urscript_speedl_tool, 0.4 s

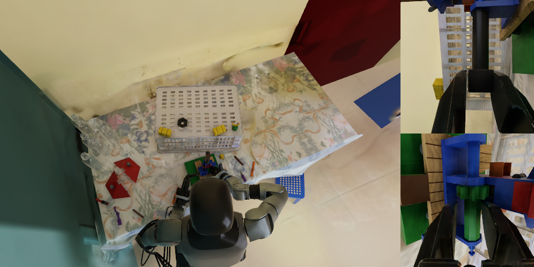R 62 1079 321, -44 71 55, -20 -68 71, 21. L -53 1080 290, 25 -7 96, -3 100 8, 20. Camera 1163, 0 90 43, 100 0 0

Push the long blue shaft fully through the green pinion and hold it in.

speedl(in_tool([0.004, -0.004, -0.061, 0.02, 0.03, 0.02]), a=5) # right
rq_move(192) # right
speedl(in_tool([-0.001, 0.000, 0.000, 0.00, 0.00, 0.00]), a=5) # left
rq_move(255) # left
